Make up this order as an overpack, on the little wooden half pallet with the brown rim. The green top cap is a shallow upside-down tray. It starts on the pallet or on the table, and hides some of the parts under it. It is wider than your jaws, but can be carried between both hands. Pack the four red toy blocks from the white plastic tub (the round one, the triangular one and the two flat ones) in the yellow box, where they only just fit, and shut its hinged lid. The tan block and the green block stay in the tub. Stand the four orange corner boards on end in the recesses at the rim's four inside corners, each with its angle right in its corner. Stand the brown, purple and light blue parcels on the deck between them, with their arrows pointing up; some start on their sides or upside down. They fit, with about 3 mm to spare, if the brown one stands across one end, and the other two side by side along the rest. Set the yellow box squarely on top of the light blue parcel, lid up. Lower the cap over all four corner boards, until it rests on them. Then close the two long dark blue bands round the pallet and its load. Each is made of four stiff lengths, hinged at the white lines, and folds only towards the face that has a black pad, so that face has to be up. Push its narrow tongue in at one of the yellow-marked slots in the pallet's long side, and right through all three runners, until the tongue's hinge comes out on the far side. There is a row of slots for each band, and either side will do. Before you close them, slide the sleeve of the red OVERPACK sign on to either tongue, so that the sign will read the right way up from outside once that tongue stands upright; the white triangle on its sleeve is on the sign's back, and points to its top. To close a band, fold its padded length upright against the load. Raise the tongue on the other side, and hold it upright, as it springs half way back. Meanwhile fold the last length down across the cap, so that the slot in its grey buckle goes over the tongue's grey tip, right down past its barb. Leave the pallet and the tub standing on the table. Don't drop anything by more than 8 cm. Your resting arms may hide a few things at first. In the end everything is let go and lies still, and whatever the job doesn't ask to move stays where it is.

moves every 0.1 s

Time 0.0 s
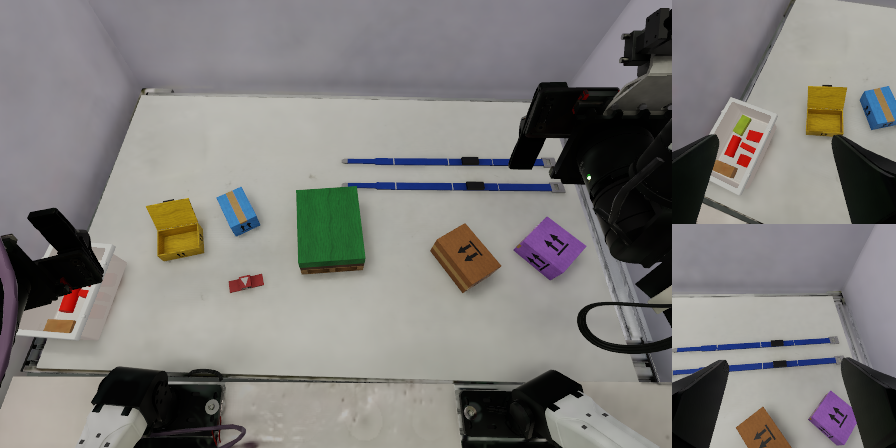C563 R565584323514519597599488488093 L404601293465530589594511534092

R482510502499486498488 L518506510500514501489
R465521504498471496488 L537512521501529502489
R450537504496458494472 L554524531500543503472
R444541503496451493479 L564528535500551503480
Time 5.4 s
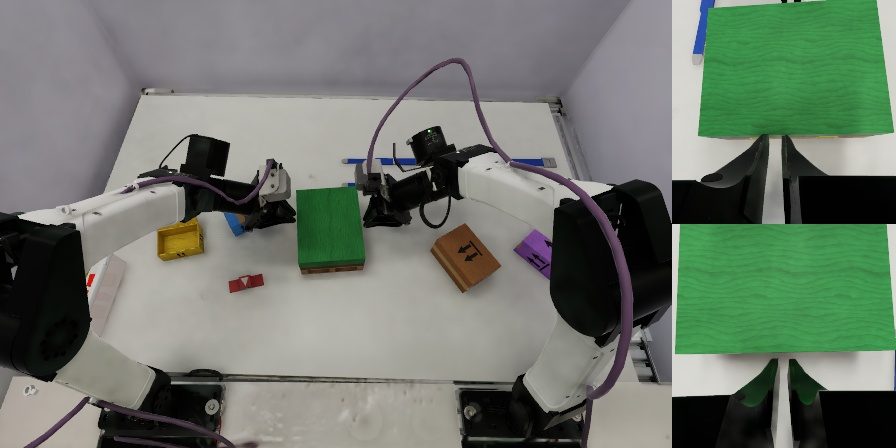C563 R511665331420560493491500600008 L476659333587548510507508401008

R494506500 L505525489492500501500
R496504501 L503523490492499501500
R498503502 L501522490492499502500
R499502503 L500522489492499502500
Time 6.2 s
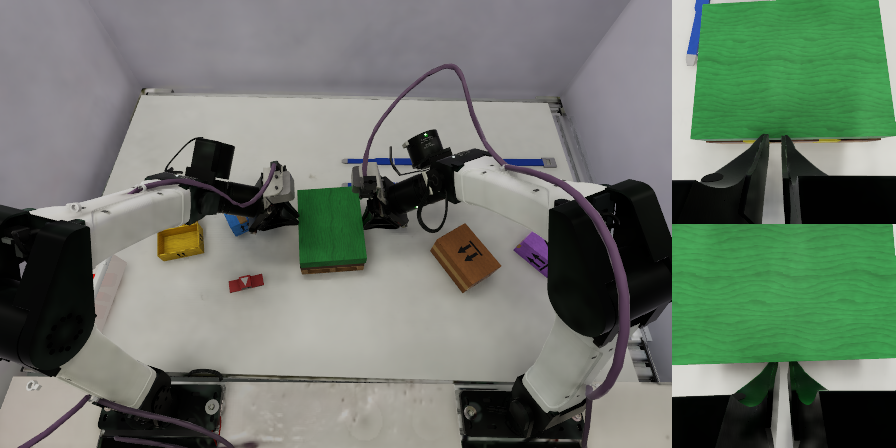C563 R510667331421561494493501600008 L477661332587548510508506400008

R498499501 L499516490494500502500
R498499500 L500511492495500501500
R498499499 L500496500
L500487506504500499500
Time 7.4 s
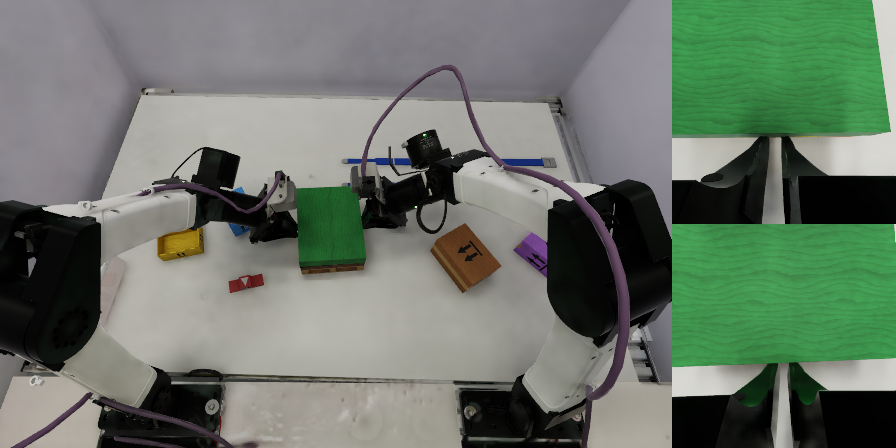C563 R510667331421561495493500600008 L477666328586551506508498400008

L502495505503501498500
L502496505503501498500
L502496505503501499500
L502497504503501499500
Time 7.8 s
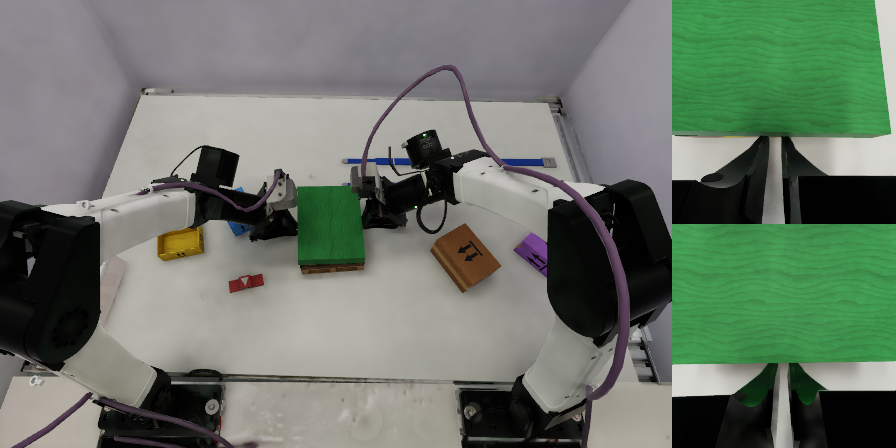C563 R510667331421561494493500600008 L477665329586551507508499400008

L502498502
hold
hold
R491490497499496506500 L509491498501504494500
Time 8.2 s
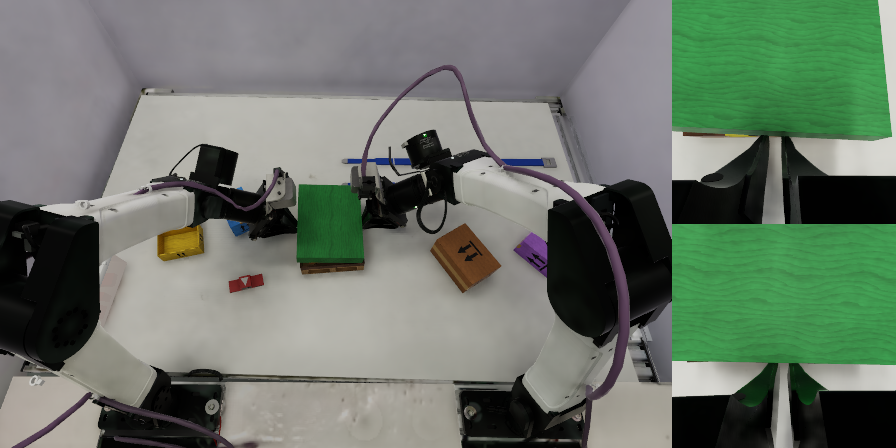C563 R510667331421561495493500600008 L477665330586550508508501400008

R483481494499493512500 L517481496502507489500
R477476495500492514500 L521477498503509488500
R471470497502491515500 L524473500505509487500
R470470497503491515500 L522475500505508489500
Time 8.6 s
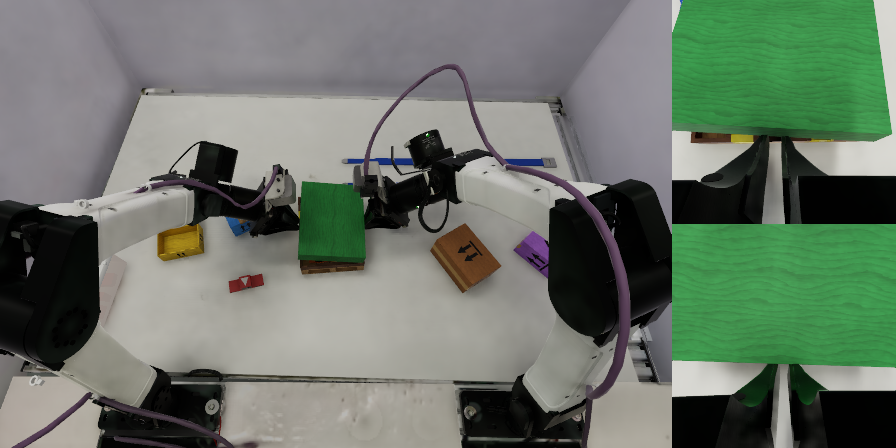C563 R511667331421561494494501600008 L478663331587548507507502400008

R469471497503490515500 L521479497503508490500
R469471497503490515500 L521480495503508490500
R469471497503490515500 L521481495503508490500
R468472497504490515500 L520481495502508490500
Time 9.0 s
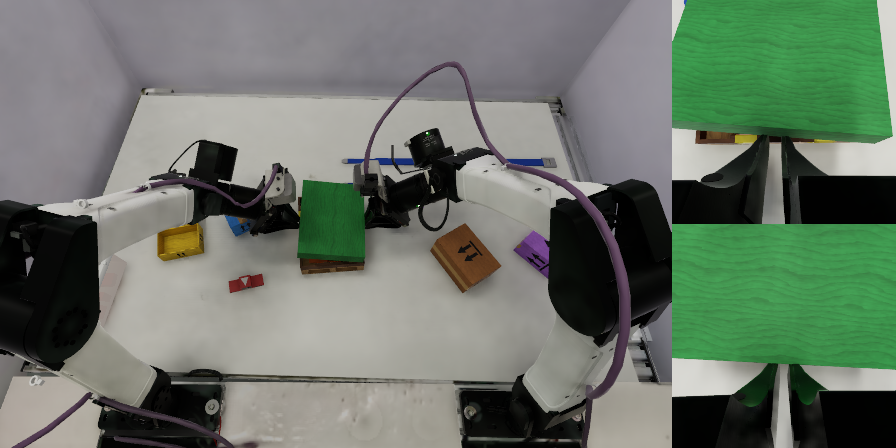C563 R511667331421561494494502600008 L478662331587548508507503400008

R469472497504490516500 L520481495503508490500
R469472497504490516500 L520481495503508490500
R468473497504490516500 L521482494502508490500
R469473497504490516500 L521482494502508490500
R475475495502493510500 L515485493500505495500
R482478494501495504500 L510489492497502500500
R487460492502495505500 L511472488497501500500
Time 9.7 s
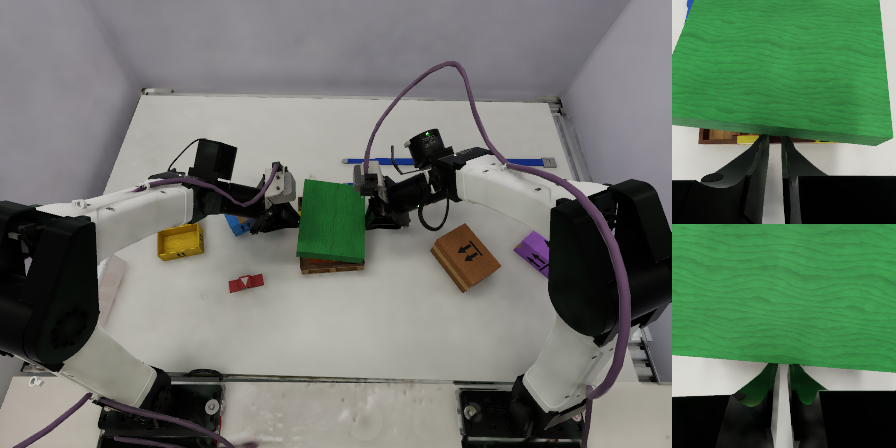C563 R511667330422562493494504600008 L478661332587548508507503400008

R492442492504494507500 L511457484496501500500
R500440475505494508500 L519456469498500499500
R508442458506494510500 L525463457499499498500
R513454446508494511500 L532485439496498499500
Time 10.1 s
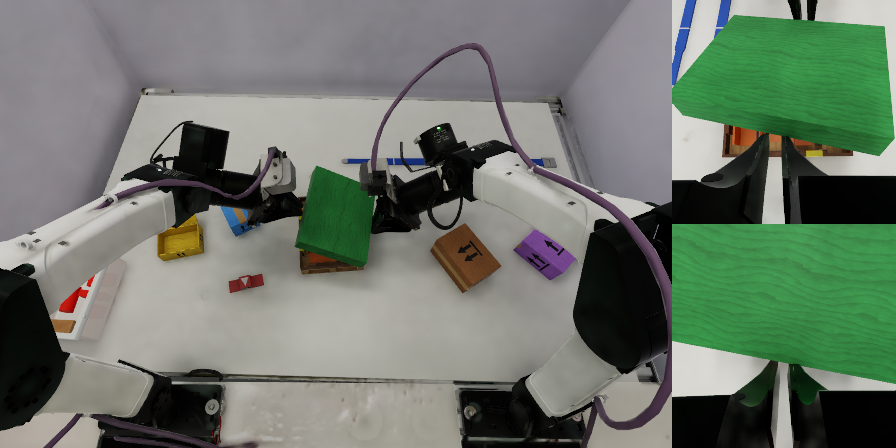C563 R515657321422562491494506600008 L482643327589543512507512401008

R514467441508494512500 L533507430492497500500
R513475440506494512500 L531521430489495502500
R513478438504494513500 L530524434489493502500
R511477440505493514500 L530520437490492501500
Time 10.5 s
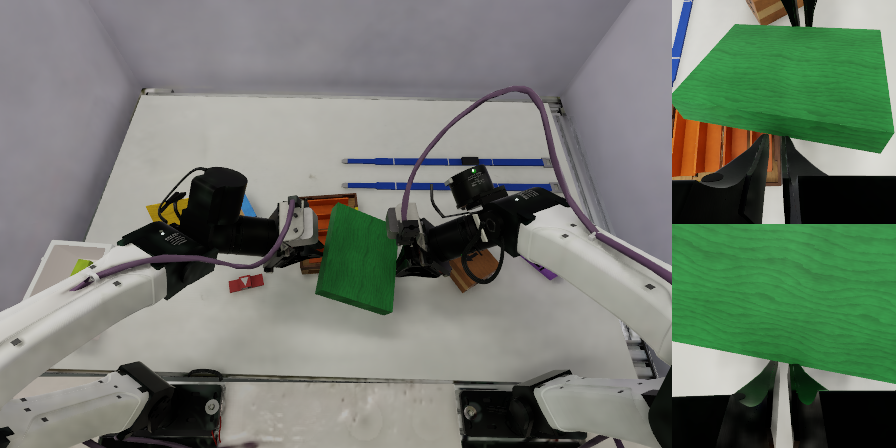C563 R525656299423563490494509599008 L492642304590542509505511401008

R509475442506493516500 L531515440492492500500
R501482460512493518500 L529521451494493499500
R494490475516493519500 L527529462496494498500
R486505492515492519500 L520543481498494498500
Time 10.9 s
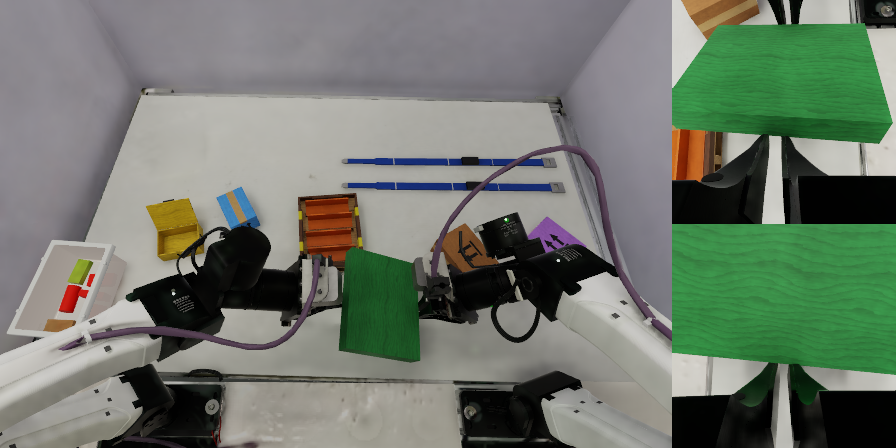C563 R532659282423564492495507600008 L499647285590543505502506400008

R480514506514492519500 L516549494500494497500
R478518511511492518500 L510551504500494498500
R479519508507493517500 L506547508501494499500
R480505507507493516500 L507524511503494496500
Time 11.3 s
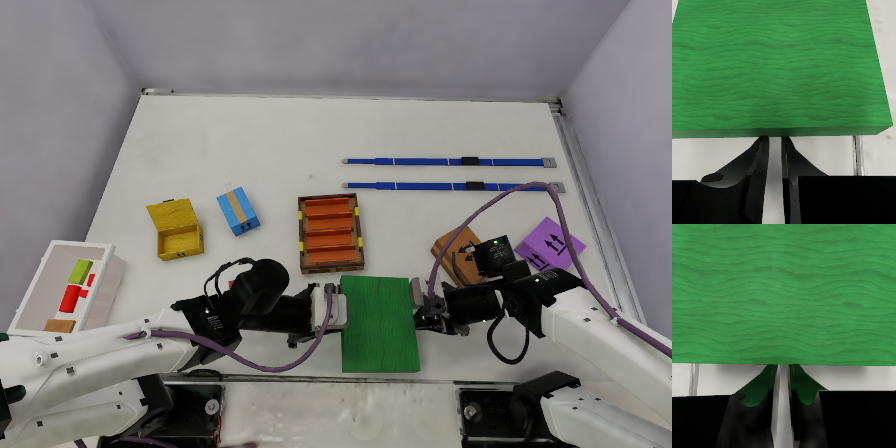C563 R532671281422562491494506600008 L498667280587550501502499400008

R482494508507494514500 L509506513505494494500
R483484509508494514500 L509494513506494493500
R483482508507494514500 L509491513506495493500
R484482507507494513500 L510491512506495493500
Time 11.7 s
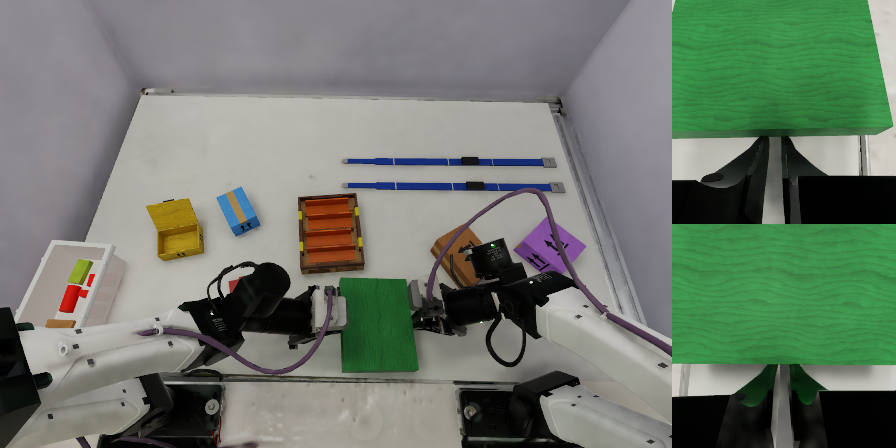C563 R531673281421561492493505600008 L498669280587550502503499400008

R484482506506494513500 L509491512506495494500
R483482506506494513500 L509492512506495494500
R483482506506494513500 L509492512505495494500
R485490509506496510500 L509495515506495493500
R486496512507497507500 L508498518507495493500
